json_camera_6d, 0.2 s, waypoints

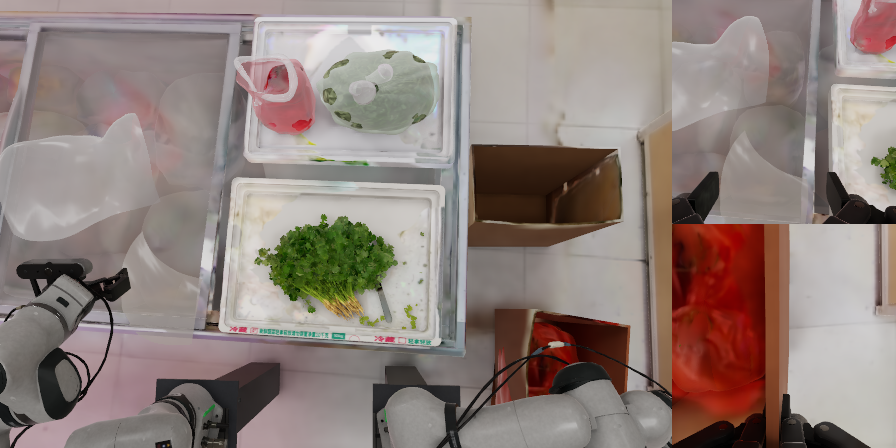R 824 627 1467, 14 16 98, 98 12 -16, 9. L -483 101 1048, 7 -34 94, 100 -1 -8, 89. Camera 1403, -8 -16 -98
{"right": {"position": [0.824, 0.627, 1.467], "rotation": [0.137, -0.980, 0.142, 0.981, 0.115, -0.155], "gripper": 0.009}, "left": {"position": [-0.483, 0.101, 1.048], "rotation": [-0.039, -0.940, -0.338, 0.997, -0.014, -0.076], "gripper": 0.089}}

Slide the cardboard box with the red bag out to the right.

{"right": {"position": [0.857, 0.651, 1.457], "rotation": [0.146, -0.978, 0.148, 0.981, 0.124, -0.150], "gripper": 0.000}, "left": {"position": [-0.483, 0.101, 1.048], "rotation": [-0.039, -0.940, -0.338, 0.997, -0.014, -0.076], "gripper": 0.089}}
